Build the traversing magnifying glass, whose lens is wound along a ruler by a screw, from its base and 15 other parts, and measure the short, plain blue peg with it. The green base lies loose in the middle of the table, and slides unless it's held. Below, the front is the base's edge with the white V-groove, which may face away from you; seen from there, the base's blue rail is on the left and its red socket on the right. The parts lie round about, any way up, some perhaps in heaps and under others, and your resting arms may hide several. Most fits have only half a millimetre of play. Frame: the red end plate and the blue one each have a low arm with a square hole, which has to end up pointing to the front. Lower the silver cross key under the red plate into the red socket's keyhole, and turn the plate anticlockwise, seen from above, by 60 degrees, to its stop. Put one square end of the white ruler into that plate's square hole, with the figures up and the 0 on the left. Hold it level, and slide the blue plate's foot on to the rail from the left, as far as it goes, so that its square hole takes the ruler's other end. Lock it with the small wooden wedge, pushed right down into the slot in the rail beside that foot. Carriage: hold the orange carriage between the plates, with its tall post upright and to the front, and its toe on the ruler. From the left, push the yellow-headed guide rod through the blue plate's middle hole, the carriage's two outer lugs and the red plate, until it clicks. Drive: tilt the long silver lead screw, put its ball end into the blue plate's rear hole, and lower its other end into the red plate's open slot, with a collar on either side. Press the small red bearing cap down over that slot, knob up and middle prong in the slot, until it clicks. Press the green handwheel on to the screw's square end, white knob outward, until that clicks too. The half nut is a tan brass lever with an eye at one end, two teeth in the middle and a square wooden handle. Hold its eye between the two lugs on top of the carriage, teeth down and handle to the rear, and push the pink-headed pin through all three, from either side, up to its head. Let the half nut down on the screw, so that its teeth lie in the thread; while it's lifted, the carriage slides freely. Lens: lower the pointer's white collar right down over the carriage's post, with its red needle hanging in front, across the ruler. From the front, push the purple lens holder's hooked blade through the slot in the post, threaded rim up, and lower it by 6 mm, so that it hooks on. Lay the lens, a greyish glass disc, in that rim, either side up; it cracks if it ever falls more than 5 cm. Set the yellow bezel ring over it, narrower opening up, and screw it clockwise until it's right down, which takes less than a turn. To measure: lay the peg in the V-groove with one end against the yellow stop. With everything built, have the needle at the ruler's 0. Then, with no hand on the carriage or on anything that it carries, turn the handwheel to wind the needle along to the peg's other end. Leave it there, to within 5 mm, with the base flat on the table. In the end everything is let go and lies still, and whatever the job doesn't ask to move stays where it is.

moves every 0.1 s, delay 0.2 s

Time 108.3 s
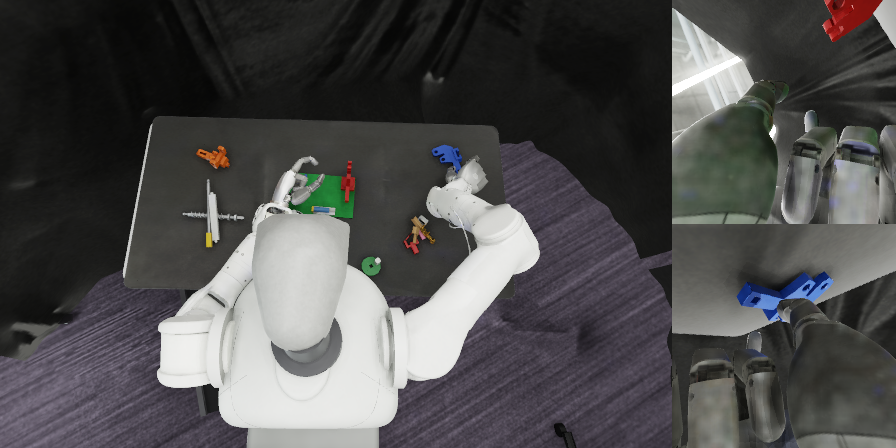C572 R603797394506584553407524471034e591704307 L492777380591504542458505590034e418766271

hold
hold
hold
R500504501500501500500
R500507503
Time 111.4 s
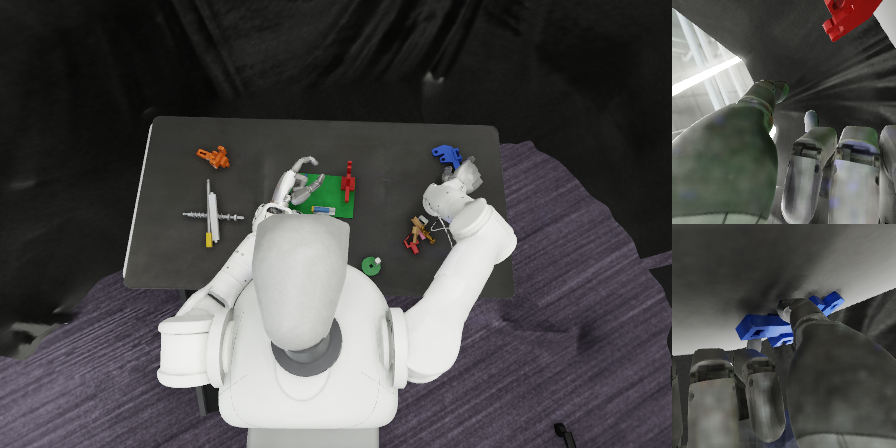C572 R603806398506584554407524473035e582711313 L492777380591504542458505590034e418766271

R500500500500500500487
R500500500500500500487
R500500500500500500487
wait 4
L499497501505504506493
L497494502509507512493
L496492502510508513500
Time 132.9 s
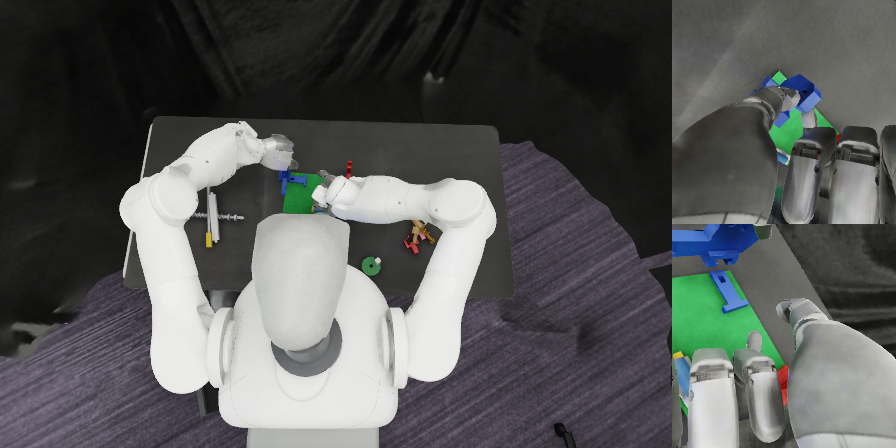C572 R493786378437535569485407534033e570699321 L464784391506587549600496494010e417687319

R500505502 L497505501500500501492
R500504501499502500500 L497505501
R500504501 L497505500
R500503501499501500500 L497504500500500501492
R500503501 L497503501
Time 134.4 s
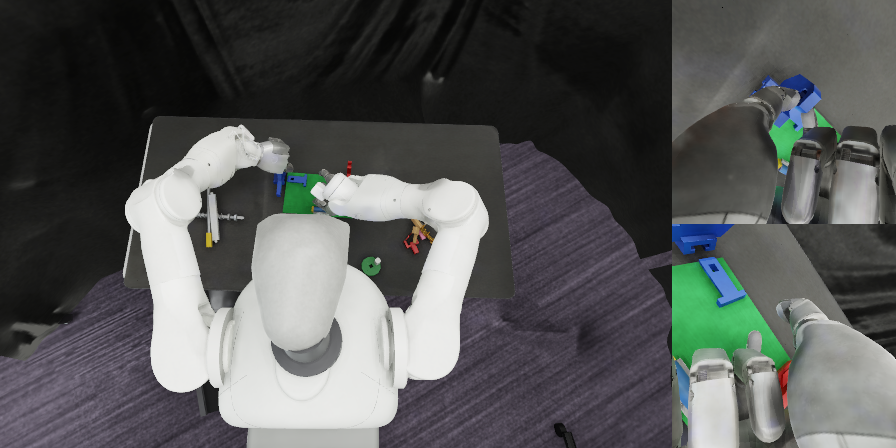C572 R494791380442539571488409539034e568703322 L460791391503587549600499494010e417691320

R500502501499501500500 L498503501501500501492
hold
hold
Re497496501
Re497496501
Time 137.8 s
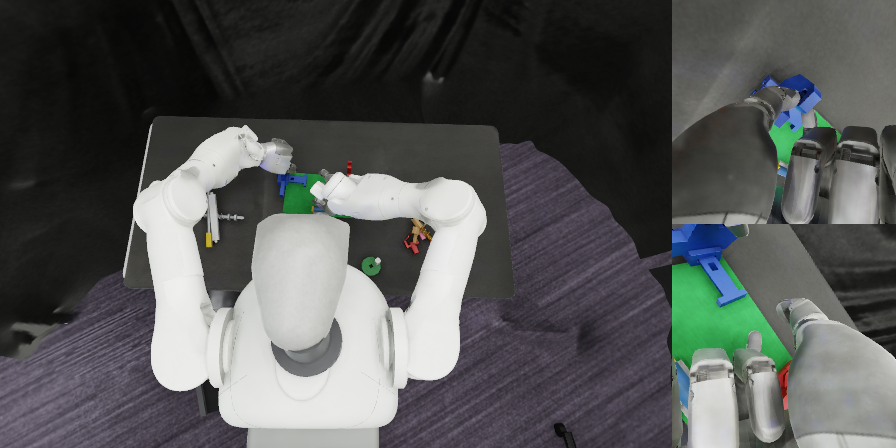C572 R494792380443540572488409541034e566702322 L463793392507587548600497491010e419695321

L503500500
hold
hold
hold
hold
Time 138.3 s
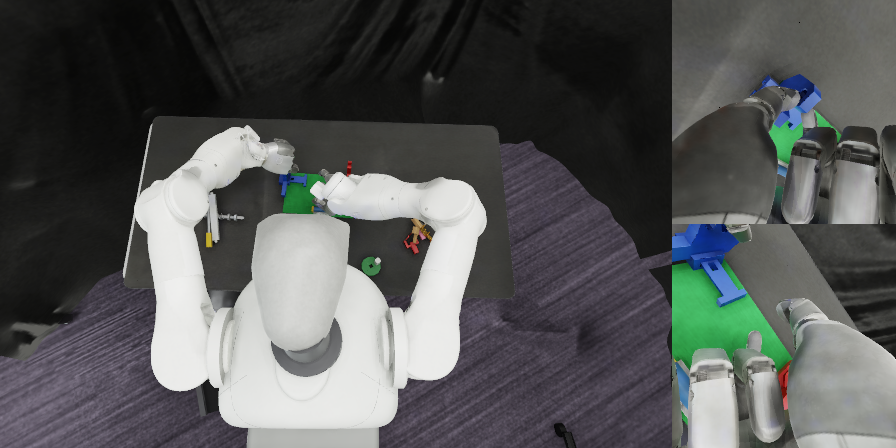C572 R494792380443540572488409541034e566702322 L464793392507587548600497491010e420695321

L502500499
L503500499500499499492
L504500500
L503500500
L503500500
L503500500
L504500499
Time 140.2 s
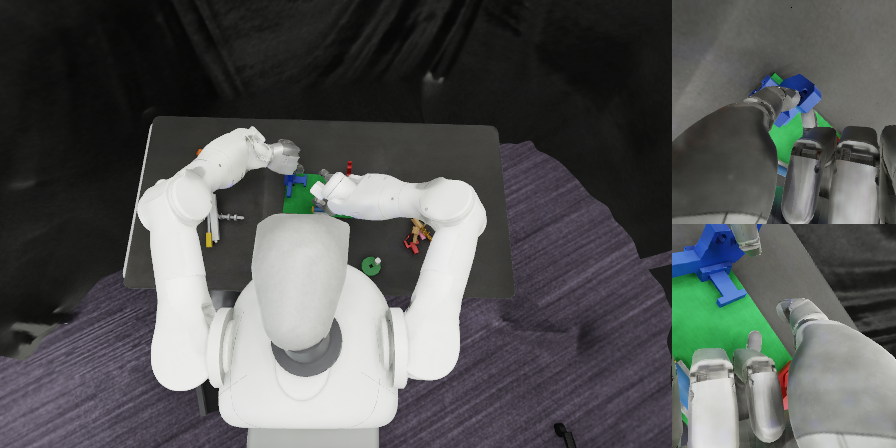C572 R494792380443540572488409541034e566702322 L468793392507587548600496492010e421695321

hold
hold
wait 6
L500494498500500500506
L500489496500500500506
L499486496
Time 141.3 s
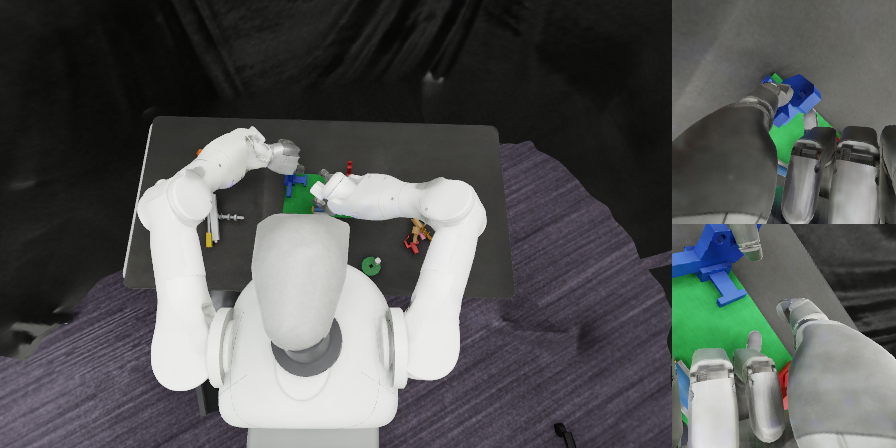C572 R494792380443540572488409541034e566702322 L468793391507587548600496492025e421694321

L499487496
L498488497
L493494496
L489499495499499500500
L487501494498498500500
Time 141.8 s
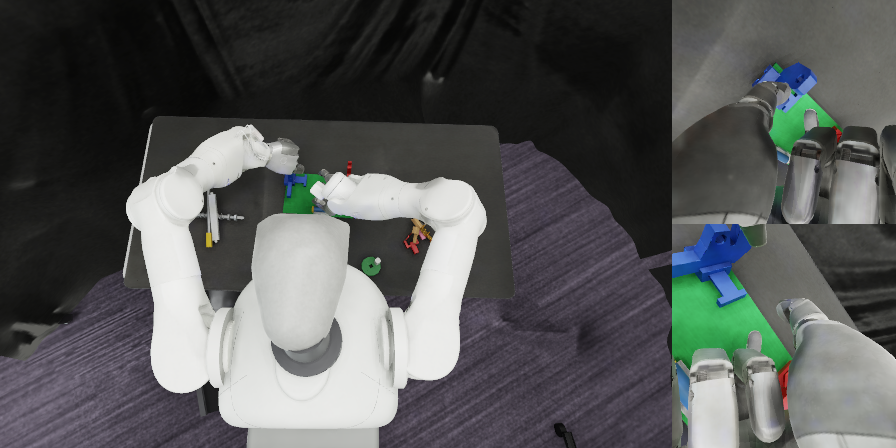C572 R494792380443540572488409541034e566702322 L468787389507587548600496492028e418689320

L487501494498498501500
L487501495
L487501495499499500500
L487501494498498500500
L491500496
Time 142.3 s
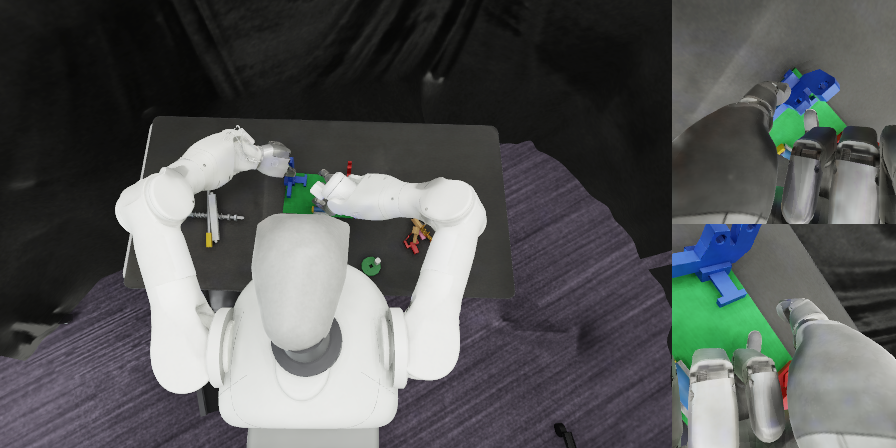C572 R494792380443540572488409541034e566702322 L461787386505589546600497494028e414687318

L491500497
L488501495499499501500
L487501494498498501500
L487501494
L487501495499499500500
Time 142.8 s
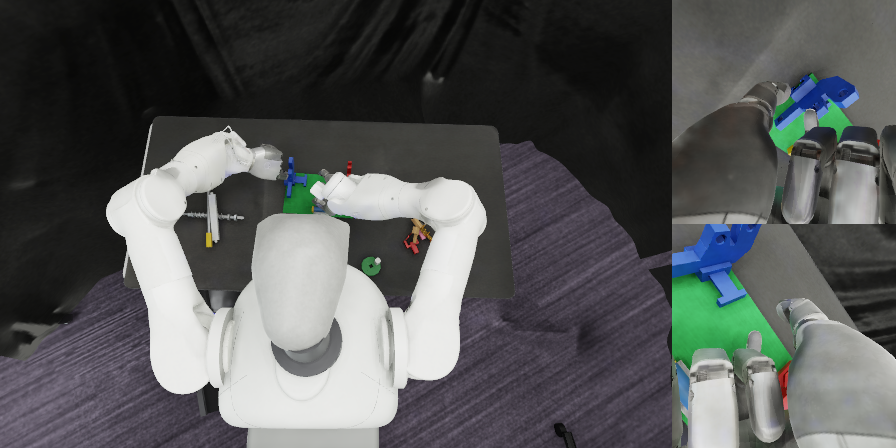C572 R494792380443540572488409541034e566702322 L455788383503590544600498497028e411686317

L487501495498498500500
L487501494
L491500496
L491500496499499501500
L488501495498499501500
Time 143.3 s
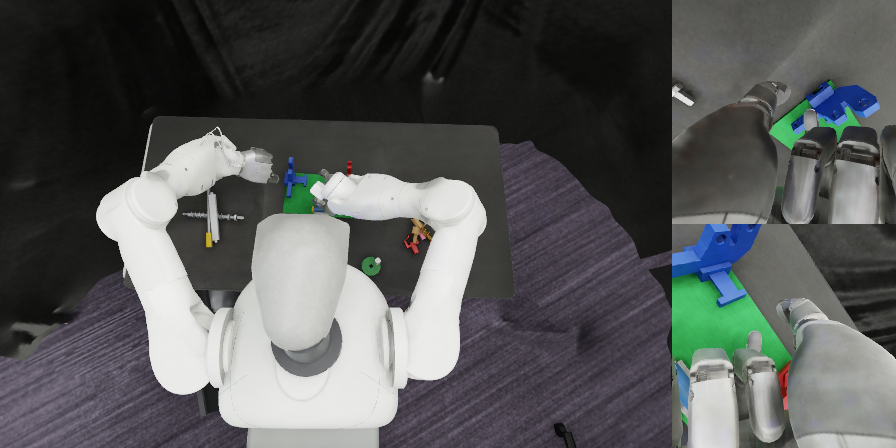C572 R494792380443540572488409541034e566702322 L448789381501591541600499499028e407685315

L487501495498498500500
L487501494
L487501494499499501500
L487501495498499501500
L487501494498498500500
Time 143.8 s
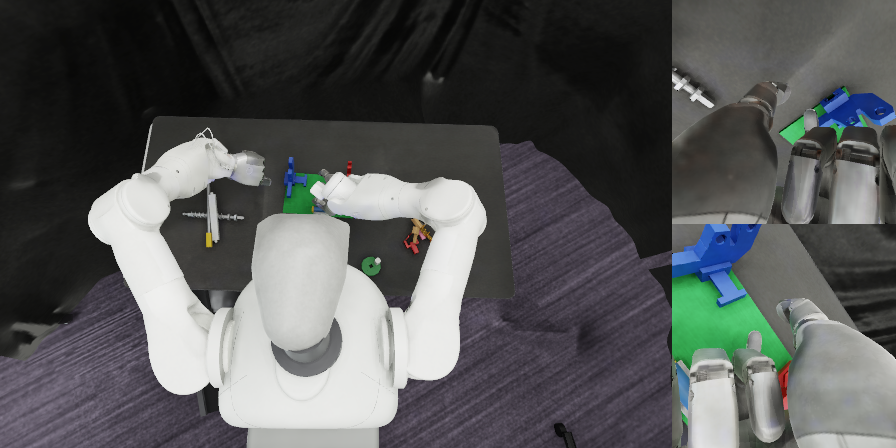C572 R494792380443540572488409541034e566702322 L442789378499592539600500502028e404684314

L491500496
L491500496499499500500
L489501495
L488501494499499501500
L487501494498498501500
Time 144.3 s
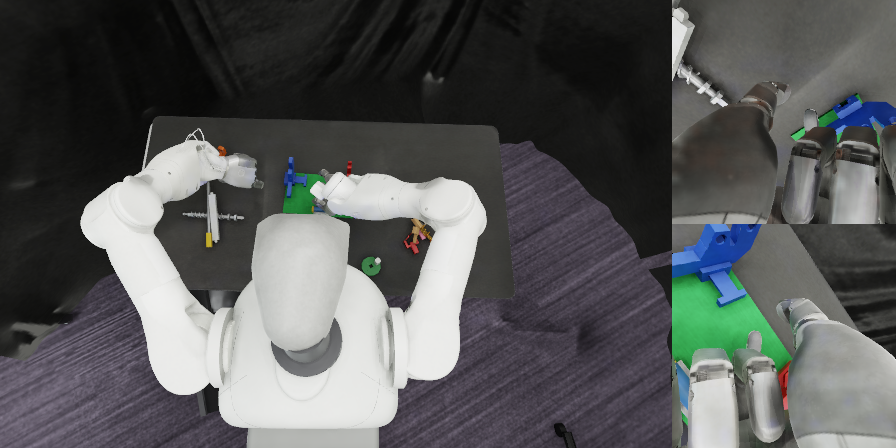C572 R494792380443540572488409541034e566702322 L436790375498593536600501504028e401683312

L487501495
L487501495499499500500
L487501494498499500500
L491500496
L491500496499499501500
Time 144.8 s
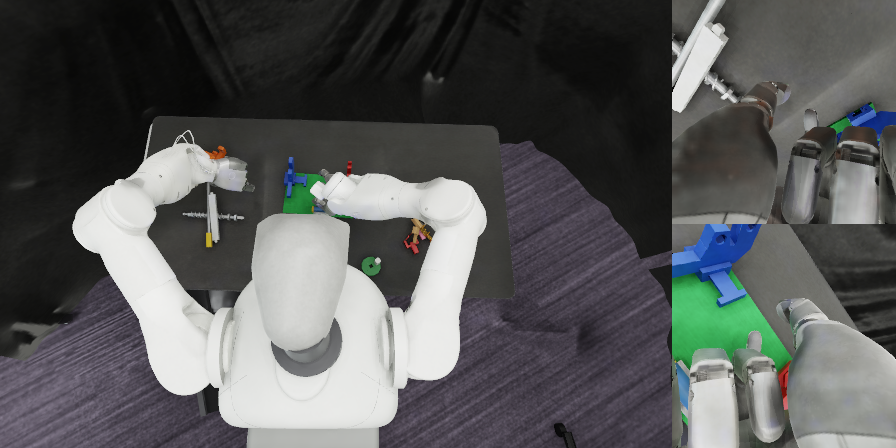C572 R494792380443540572488409541034e566702322 L429791372496594533600502506028e399683310

L489501495499498501500
L487501494
L487501494498499500500
L487501495498498500500
L488501494
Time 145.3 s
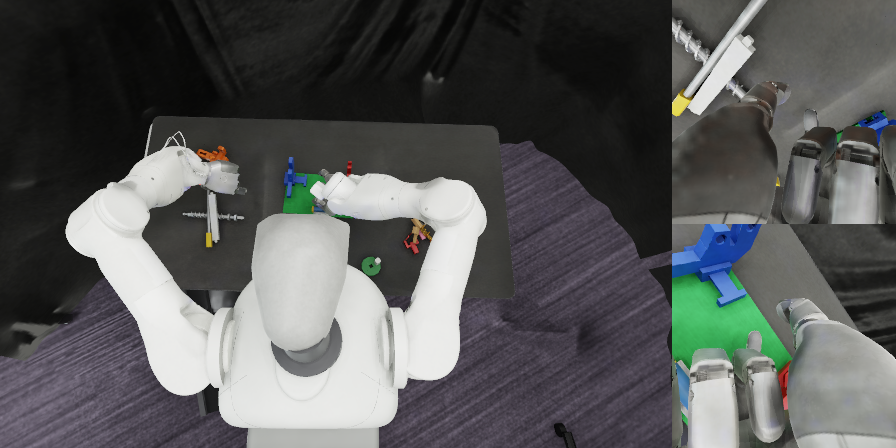C572 R494792380443540572488409541034e566702322 L423791370494595531600503508028e396683308

L488501494499499501500
L491501496
L492501497499499500500
L491500497498499500500
L492500496
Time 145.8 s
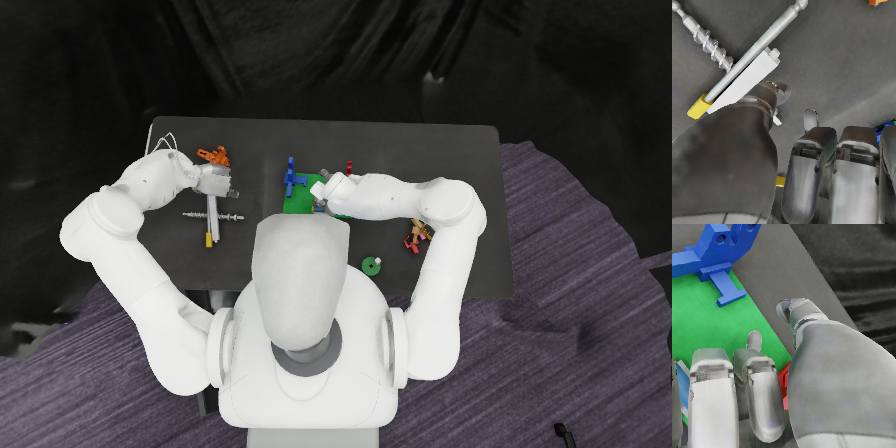C572 R494792380443540572488409541034e566702322 L417792367493596529599505510028e394683307

L493501496
L493501497499499500500
L494500498
L495500498
L495500498
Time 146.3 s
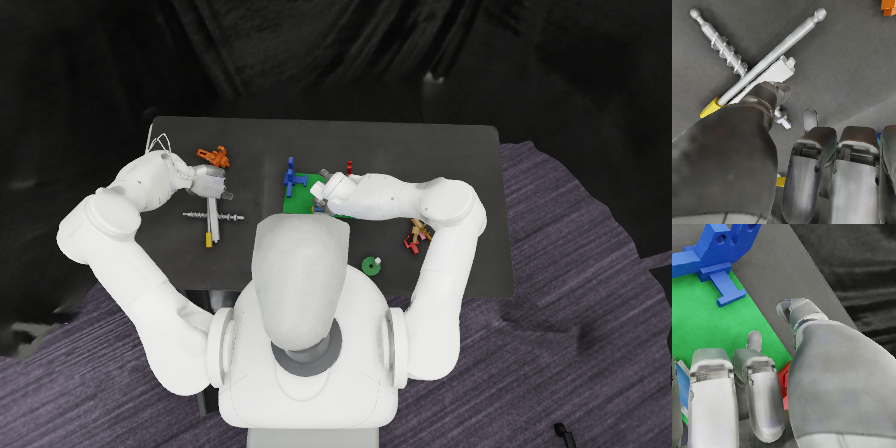C572 R494792380443540572488409541034e566702322 L413792366492596526599505512028e392683306

L495500498500499501500
L496500498
L496500499
L496500499499500500500
L497500498
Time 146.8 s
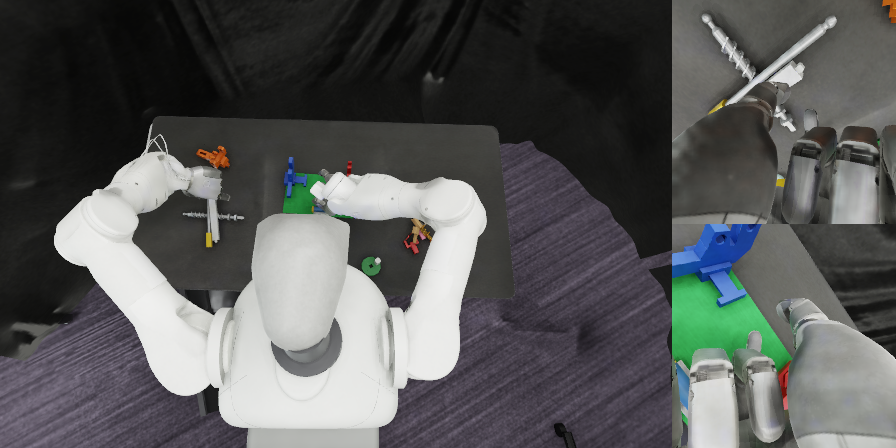C572 R494792380443540572488409541034e566702322 L411792365491596526599506512028e392683305

L497501498
L497501499
L497500499500499500500
L497500498
L497500499
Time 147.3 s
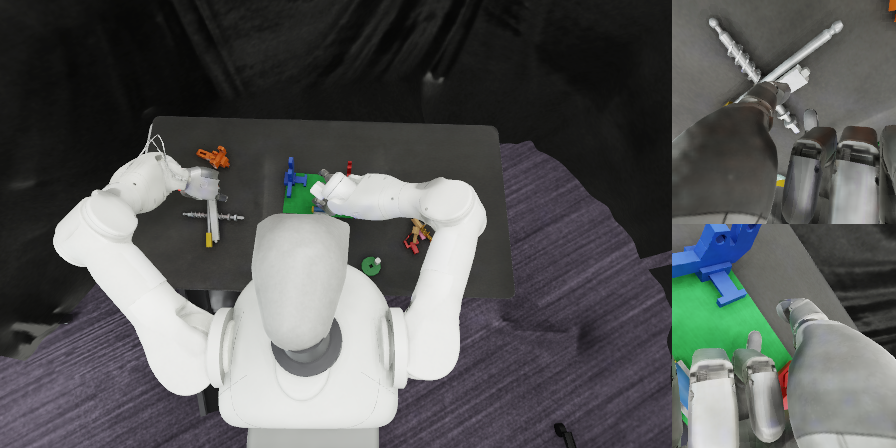C572 R494792380443540572488409541034e566702322 L409793364491596525599506513028e391683305

L497500499e503499502
L496500499499499500500
L498500499
hold
hold
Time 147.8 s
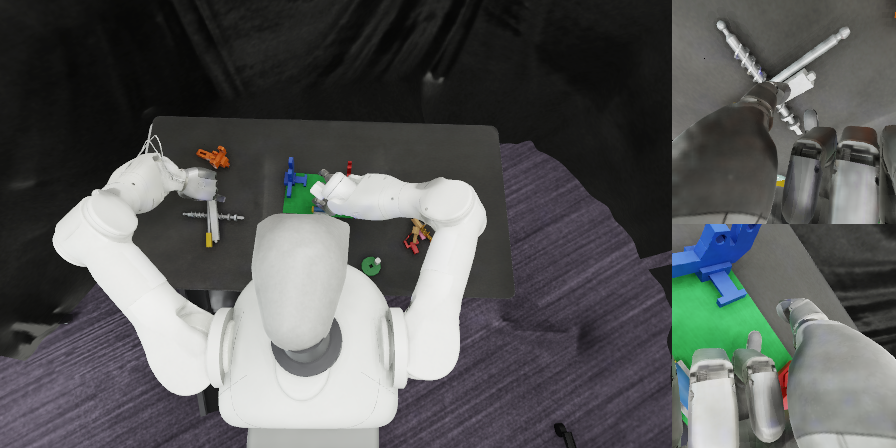C572 R494792380443540572488409541034e566702322 L407793363490597524599507514029e392683305

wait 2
L499503501
L499506502
L500507501
L500506501
L500505501501501499500
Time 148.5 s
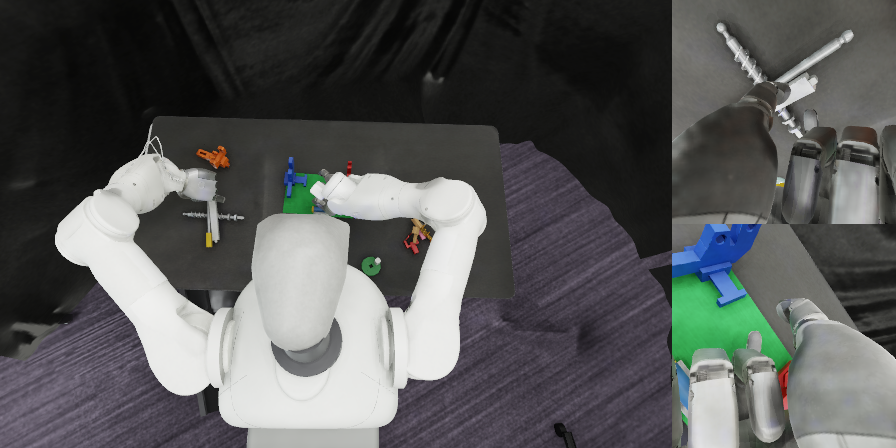C572 R494792380443540572488409541034e566702322 L407794363490597524599507514029e392684305

L500505501
L500504501
L500504501
L501504501
L501503500
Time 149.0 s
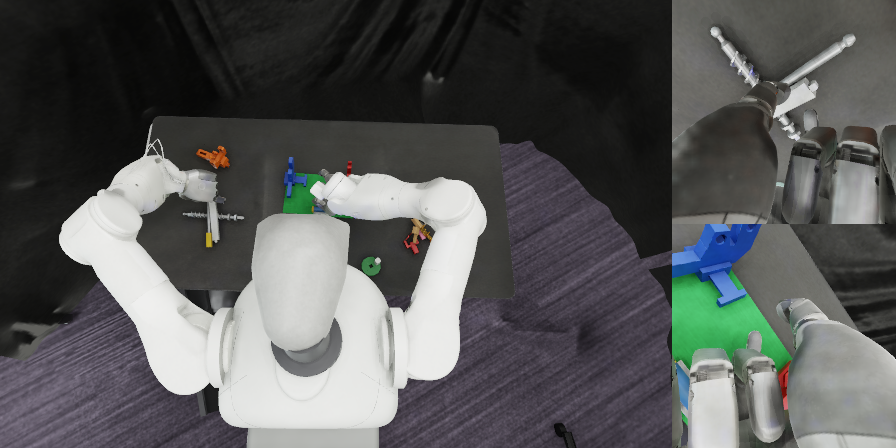C572 R494792380443540572488409541034e566702322 L407797364491597525599506514029e392686306

L500503500
L500503501
L500503501
L500503501
L501504500
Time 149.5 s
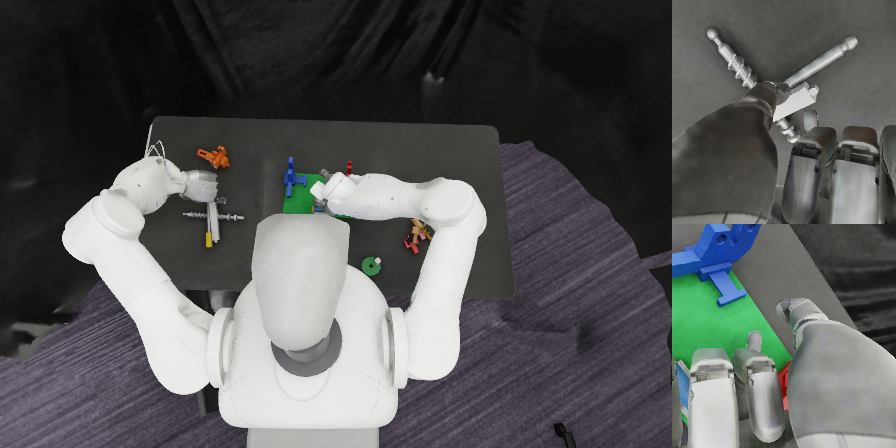C572 R494792380443540572488409541034e566702322 L407799364491597525599506513029e392688307

L501504500
hold
L500502501
L500502501
Le496503498
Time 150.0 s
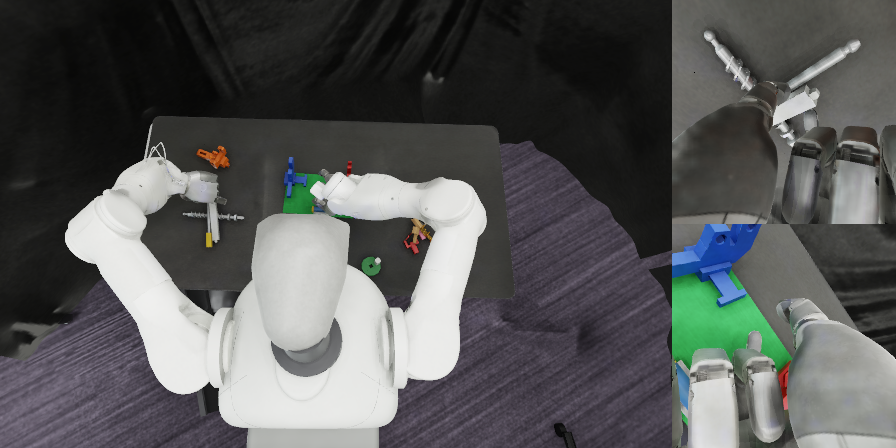C572 R494792380443540572488409541034e566702322 L407800364491597525599506514029e393689307

Le496502497
hold
hold
hold
hold
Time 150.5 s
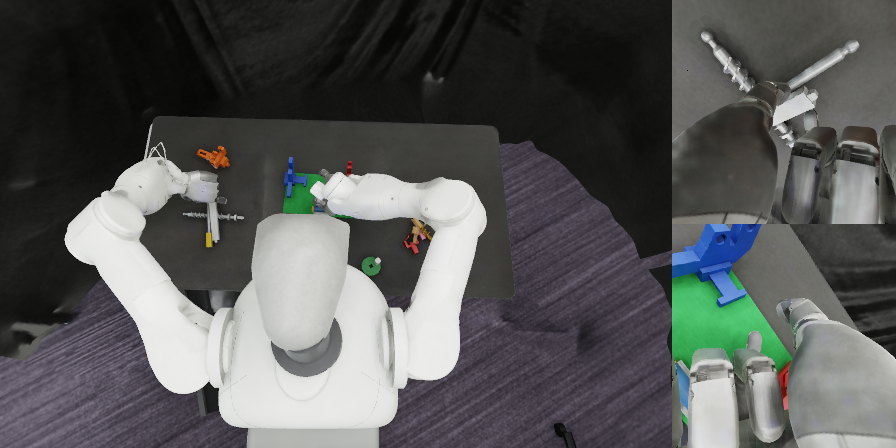C572 R494792380443540572488409541034e566702322 L407801365491597525599506513029e392690307

hold
L500501500500500500470
L500501500500500500470
L500500500500500500485
L500500500500500500485
L500500500500500500485
hold
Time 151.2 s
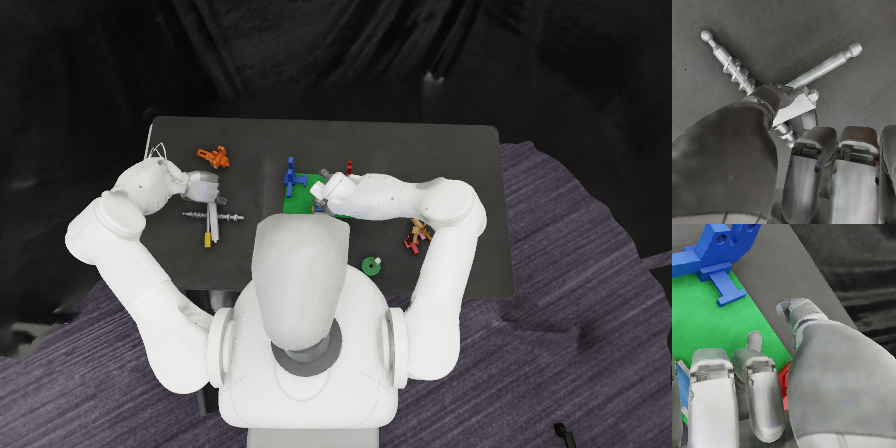C572 R494792380443540572488409541034e566702322 L407801365491597525599506513018e392690307

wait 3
L500494500
L500488500
L500486500
L500486500
L500491500
L505493499498495498490
L509493497496490496490
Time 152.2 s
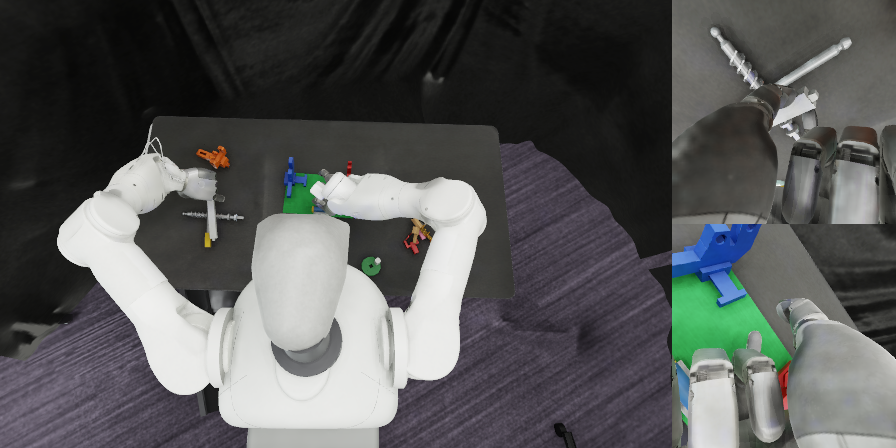C572 R494792380443540572488409541034e566702322 L407795365491597525599506513018e391686305

L509493498496490495490
L509492498496490495490
L511491497496489495490
L510492497496490496490
L510493497496490496490
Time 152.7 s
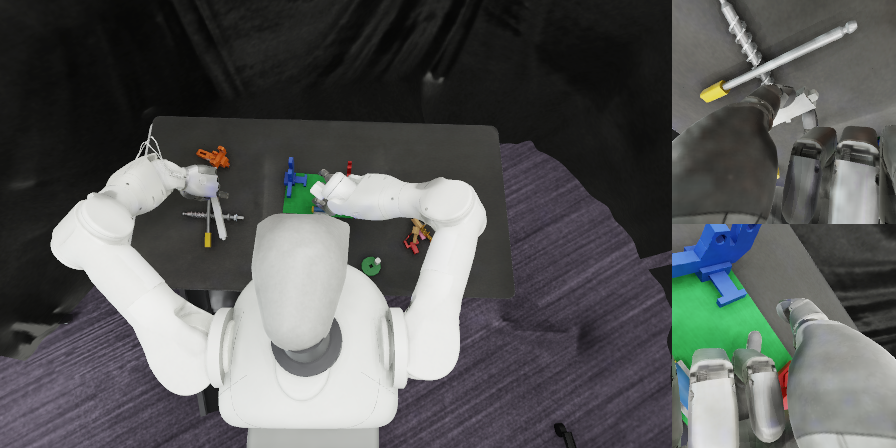C572 R494792380443540572488409541034e566702322 L411791363495599516595500530018e390683303

L511492497495489495490
L509493498496490495490e503492500
L509494497495489495490e504492501
L511494496494488495490
L509495496495491495490
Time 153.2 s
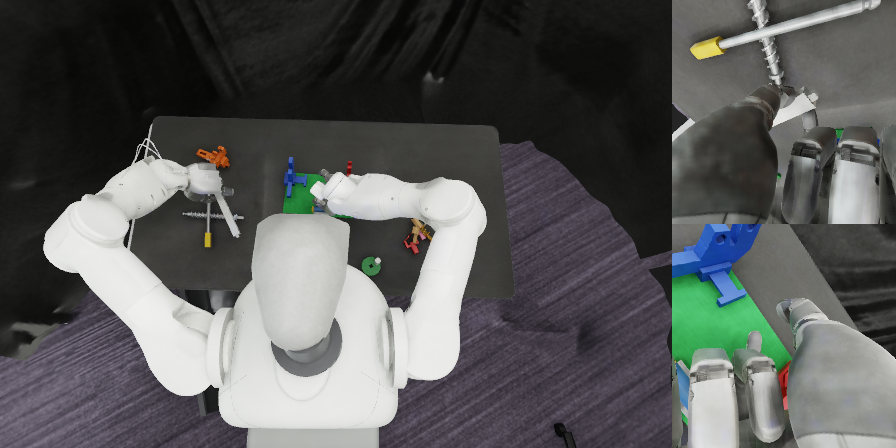C572 R494792380443540572488409541034e566702322 L417787361501600507587496549018e389681301

L509496496494491495490
L511496494492489494490
L508497495494492495490
L508498495494492495490
L510498493491489494490
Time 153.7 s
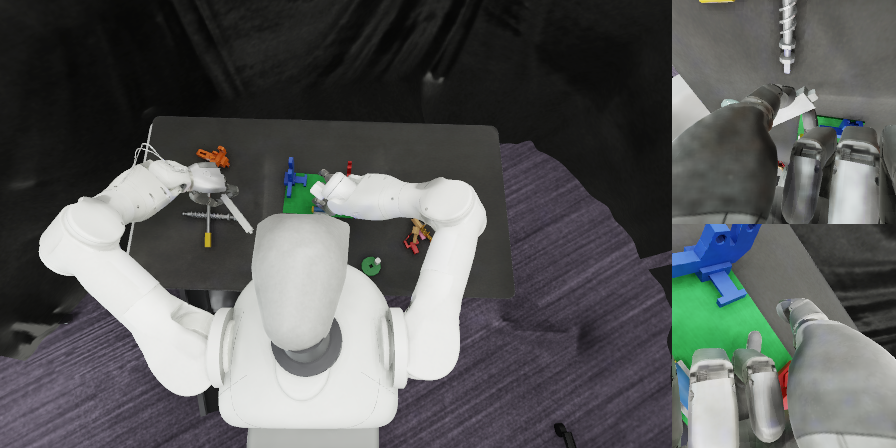C572 R494792380443540572488409541034e566702322 L422785358510599496576495565018e387680300

L507498495494493496490
L508498495494493495490
L511498493491490493490
L507499494494492495490
L507497495494493495490
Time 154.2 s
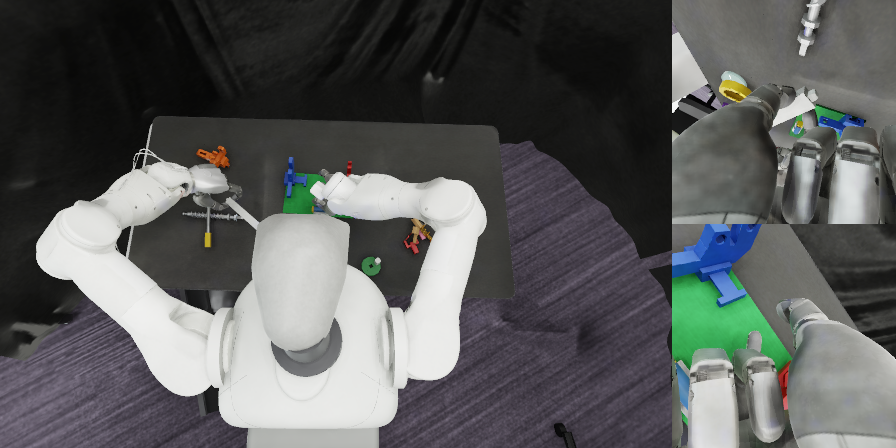C572 R494792380443540572488409541034e566702322 L427784355521597484564499577018e386680298

L510496494491490493490
L507497495493493495490
L507497495493494495490e491509492
L510495494490492492490e489512490
L506497495493493494490
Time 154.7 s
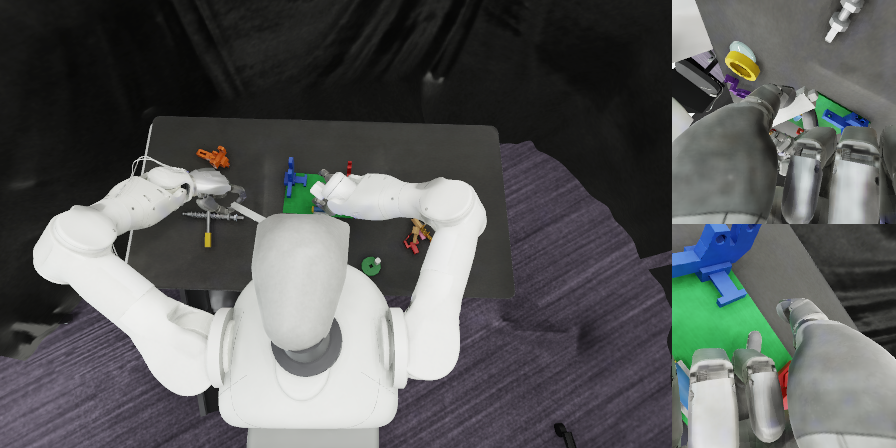C572 R494792380443540572488409541034e566702322 L432782352532591475553504585018e383682296

L506496495493494494490
L509494494490492492490
L507496496493494494490
L507496496493494494490e491512490
L509494494490492492490e489514488
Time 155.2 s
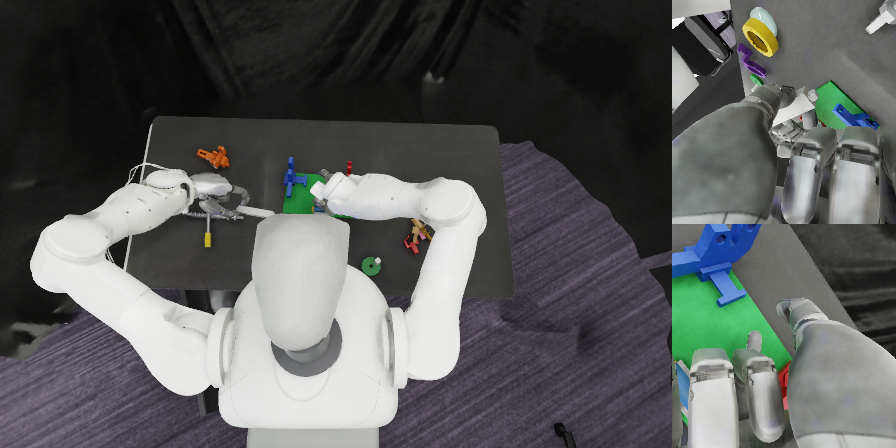C572 R494792380443540572488409541034e566702322 L436779349547582466542513590017e379686293

L505496495493494494490
L506494496493495493490
L508492495489493490490
L505495497493495493490e493511492
L504493498494496493490e492513490
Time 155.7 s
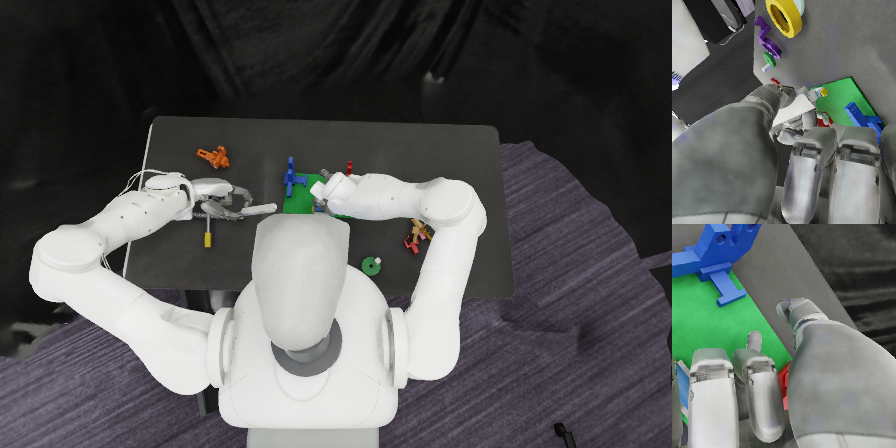C572 R494792380443540572488409541034e566702322 L440776346561568460534523591017e376690290

L505490497490494489490
L503493498493496493490
L503493498494496493490
L505489498490493489490e494512490
L504493498493496493490e494513490
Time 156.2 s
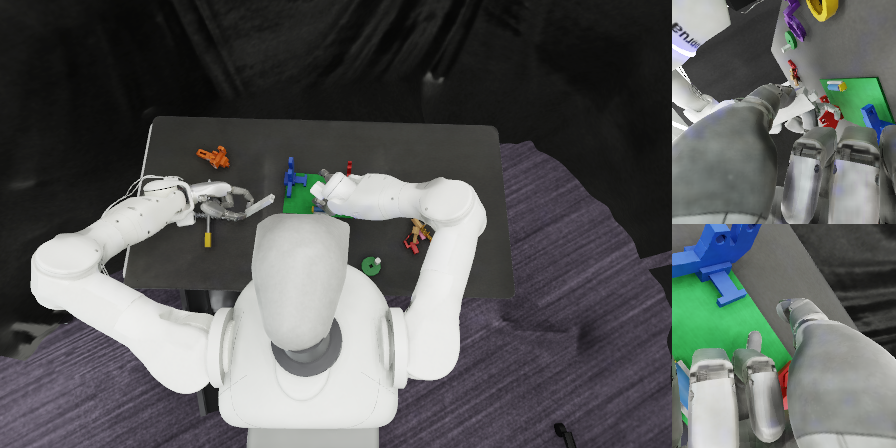C572 R494792380443540572488409541034e566702322 L442772345573553457530531590017e374694287

L502494498494496492490
L503491498490494488490
L502490499489494486490
L500491500490494486490
L497493501491494486490e497515494
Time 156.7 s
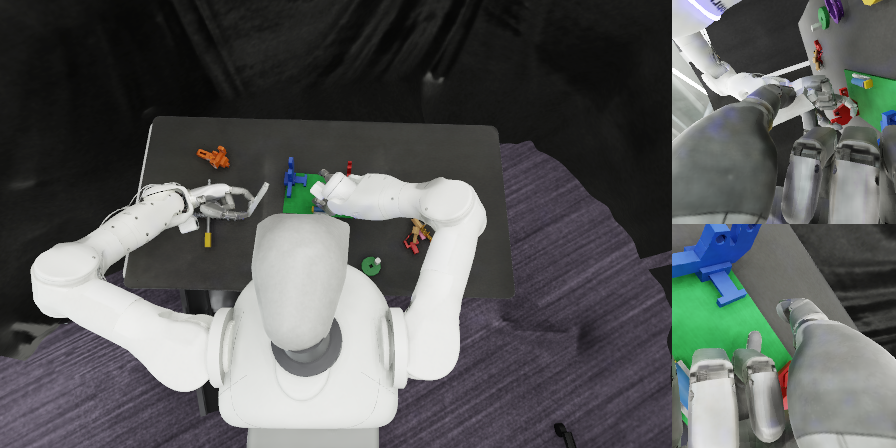C572 R494792380443540572488409541034e566702322 L444766344586530458528541587017e372699283

L495493501491495485490e497521491
L494494501491495484490
L495495502492495484490
L494495502491495485490
L493495502491494485490
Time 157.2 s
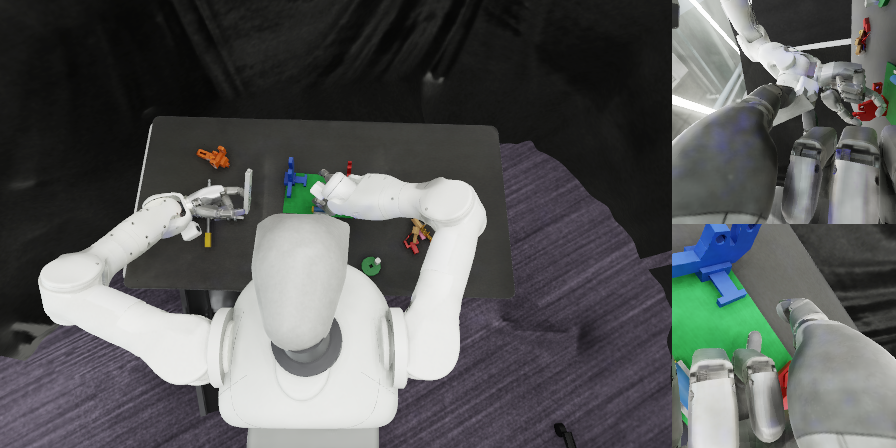C572 R494792380443540572488409541034e566702322 L442762345593498464532548581017e371708280

L497498501495497491490
hold
hold
hold
hold
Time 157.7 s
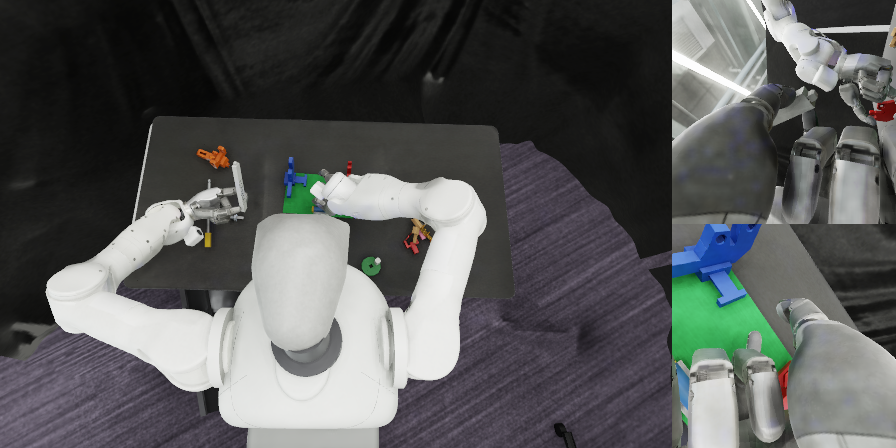C572 R494792380443540572488409541034e566702322 L440760345593479470536551578017e371715277

R498496497502495499500
R495492493504491499500
R494491492505490499500
R496495496503494499500
R496494496503494499500 Le499505494
R495491493505490499500 Le499507493
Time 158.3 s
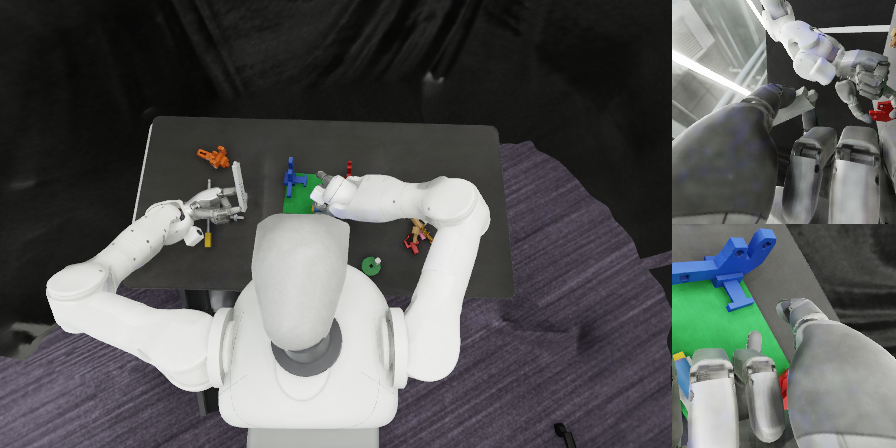C572 R491789378435537567483408534034e567699322 L441760345593479470536551578017e371715277

R494491492505489499500
R497495495503494499500
R496494495503494499500
R494491494504490498500
R494490493505489498500
